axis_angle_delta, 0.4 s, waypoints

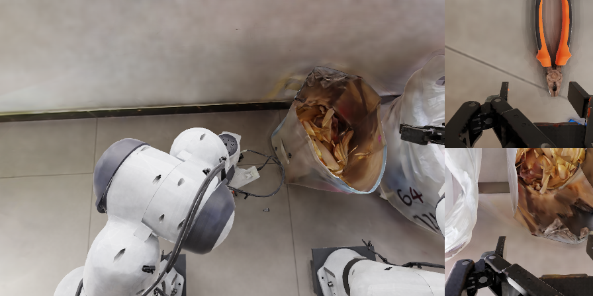R 352 -362 582, 47 -1 -88, 1 100 -1, 87. L 374 64 90, 0 0 -100, -43 90 0, 68. Camera 172 82 1163, 25 -1 -97, -4 -100 0

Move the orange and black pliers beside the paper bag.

left position: -3.7 1.7 0.5; rotation: -0.01 -0.03 1.00 5.9; gripper: 6.8
